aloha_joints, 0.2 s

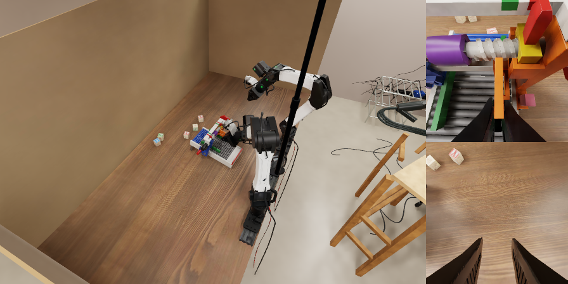R joints -18 63 57 -54 -5 -8, 263 -321 201, 50 -7 -86, -16 -99 -1, 34. L joints -60 105 53 3 -45 -39, 307 -50 91, 84 -5 -54, -6 -100 0, 7. Camera -65 832 1046, 31 -62 -72, -90 -44 0
[-1.055, 1.838, 0.918, 0.060, -0.791, -0.687, 0.07, -0.320, 1.098, 0.993, -0.941, -0.088, -0.140, 0.38]

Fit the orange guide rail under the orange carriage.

[-1.058, 1.839, 0.923, 0.048, -0.777, -0.695, 0.00, -0.320, 1.098, 0.993, -0.941, -0.088, -0.140, 0.38]
